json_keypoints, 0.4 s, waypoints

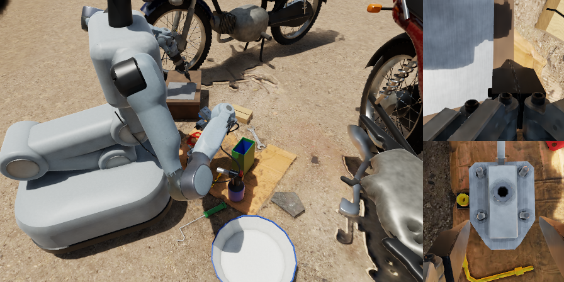R 241 -32 199, -19 38 -91, 88 48 2, 58. L 336 476 261, 41 -18 -89, 83 -33 45, 0. Camera -20 -871 1109, 24 66 -71, 94 -35 0
{"right": {"points": [263.0, -77.7, 307.5, 206.3, -50.7, 198.0, 274.9, -13.0, 199.8]}, "left": {"points": [286.5, 497.5, 368.1, 343.8, 472.7, 265.2, 327.2, 479.3, 256.3]}}

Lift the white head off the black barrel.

{"right": {"points": [270.4, -73.6, 310.3, 209.9, -46.2, 202.9, 279.7, -10.3, 201.4]}, "left": {"points": [293.9, 502.9, 361.8, 347.9, 479.0, 256.9, 331.3, 486.5, 248.6]}}
